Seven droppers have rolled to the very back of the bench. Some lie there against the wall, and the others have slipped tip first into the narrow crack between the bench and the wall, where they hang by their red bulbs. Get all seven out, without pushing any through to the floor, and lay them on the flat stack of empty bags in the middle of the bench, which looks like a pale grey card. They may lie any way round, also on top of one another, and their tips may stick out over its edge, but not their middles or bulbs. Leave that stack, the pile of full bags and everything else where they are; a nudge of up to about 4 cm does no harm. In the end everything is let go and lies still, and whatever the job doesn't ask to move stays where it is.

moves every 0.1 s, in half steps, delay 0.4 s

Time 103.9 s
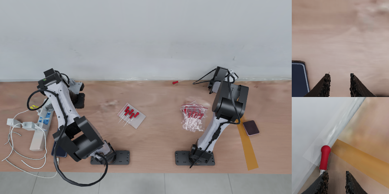C561 R625700388565560547548516414022 L414671332502599513600498502026

R509492520508506494500 L490480510508504504500
R507490516508506494500 L490480510508504506500
R507490514508506494500 L490480510508502506500
R507490514508506494500 L490480510508502506500
R505490514508506494500 L490480510508502506500
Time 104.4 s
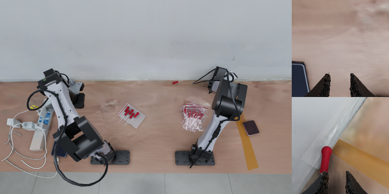C561 R626702390565560546547515413022 L414671332502599514600498501026

R505492514508506494500 L490480510508502504500
R505492514508506494500 L490480510508502504500
R505492514508506494500 L490482510508502504500
R505492512506506494500 L492484508506504504500
R505494512506506494500 L492486506506504504500
R505494512506506494500 L492486506506502504500
R505494512506506494500 L494486506506502504500
R505494512506506494500 L494486506506502504500
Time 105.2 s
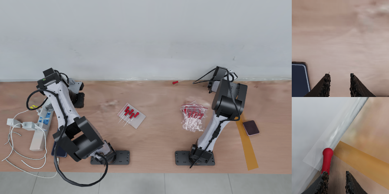C561 R626702391565560547547516413022 L414670333502599515600498501026

R505494512506506494500 L492486506506502504500
R506494510506506496500 L492486506506502504500
R506492508504504496500 L494486506506502504500
R506492504 L494486506506502504500
R504494502 L492486506506502504500
L494486506506502504500
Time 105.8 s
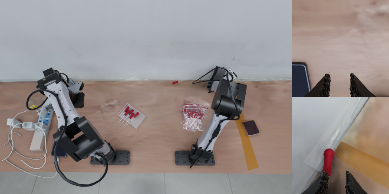C561 R626702392566558547547516413022 L414670333502599515600498501026

L494486506506502504500
L494486506506502504500
L494486506506502504500
L494486506506502504500
L494486504506502502500
L494488504
L498492500
L500494500
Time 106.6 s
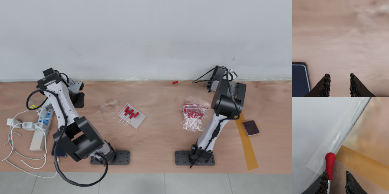C561 R626701392568557547546517413022 L414670333501599515600498501026

L500496500
L500496500
R498504506 L500496500
R497508512 L500496500
R495508514 L500496500
R495510514 L500496500
R495508512 L500496500
R495508514 L500496500
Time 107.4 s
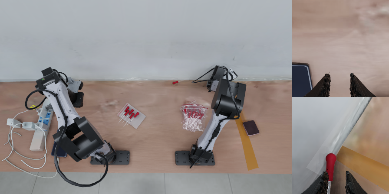C561 R626701393568557547546517413022 L413669333501599516600499500026

R498506508
R498504504
R500504498
R500504496
R500506496
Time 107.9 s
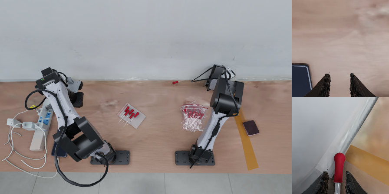C561 R625703396568556547546517413022 L413669333501599517600499500026

R500506496
R500504496
R500504496
R500504496
R500504496
R500504496
R500504496
R500504496
R500504496
R500504496
R500504496
R500504496
R500504496
R500504496
R500504496
R500504496
R500504496
R500504496
R500504498
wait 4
R502508500
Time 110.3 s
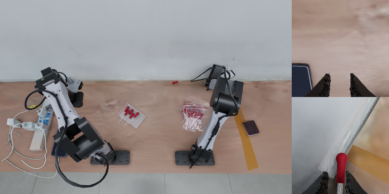C561 R625703397568556547546517413022 L413668333501599517600499500026

R504514500
R508518502
R510516504
R510508508
R508500510506500498500
R506500510
R506502508
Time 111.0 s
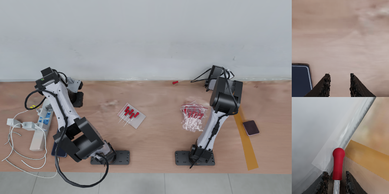C561 R625706396568558545546516412022 L413668333501599517600499500026

R504502508
R504502508
R502502506
R502502506
R502502506504498500483
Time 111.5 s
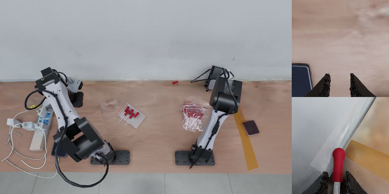C561 R626707397568557546545516412022 L413668333501599517600499500026

R502502506504498500483
R502502506504498500494
R502500506504498500495
R502500506504498500495
R502502506
R502484496
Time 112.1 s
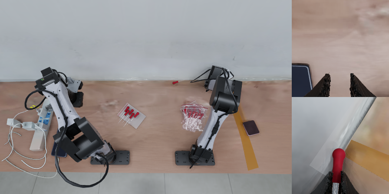C561 R626707397568557546545516412011 L413668333501599517600499500025

R503466488
R501436474
R500408460
R502388454
R504386458506498500490
R501426468
R497470474498494502490
R495496480494494504490
R495500484496494504490
R498490490498494502490
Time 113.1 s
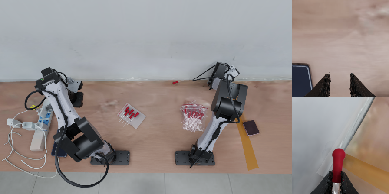C561 R626692392570555546544518412011 L413668333501599517600499500025

R498486492500494502490
R498486492502494502490
R498484492502494502490
R500484494502494500490
R498484494502494500490
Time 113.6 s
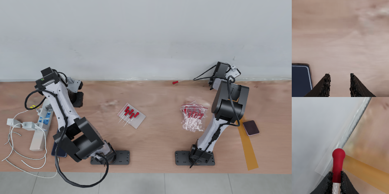C561 R626692390569556545544517412011 L413668333501599517600499500025

R498484494502494502490
R500484494502494502490
R500484494502494500490
R500482494502494500490
R500482494502494500490
R500484494502494500490
R500484494502494500490
R500484494502494500490
R500484494502494500490
R500484494502494500490
R498482496504494500490
R498480500504494500490
R498482504
R498488504
R500490504
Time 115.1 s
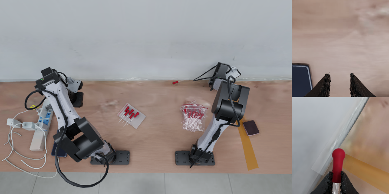C561 R626692389569558544544516412011 L413668333501599517600499500025

R500490502
R500490502
R472488491502494498490
R445486477500490498490
R445482481502490498490
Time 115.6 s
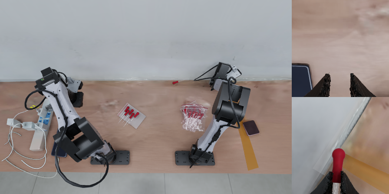C561 R626691389568558546545516412011 L413668333501599517600499500025

R432474489504486496490
R424474488504484496490
R413480478500484496490
R433480487502488494490
R435480485502488494490
R433486475500490494490
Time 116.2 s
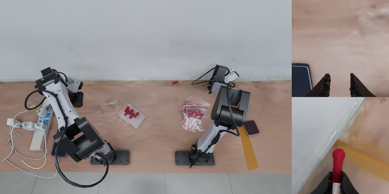C561 R618690383565559548549515414011 L413668333501599517600499500025

R421484466498488494490
R439480477500492494490
R439484473500494494490
R438492465496494494490
R424498456494492494490
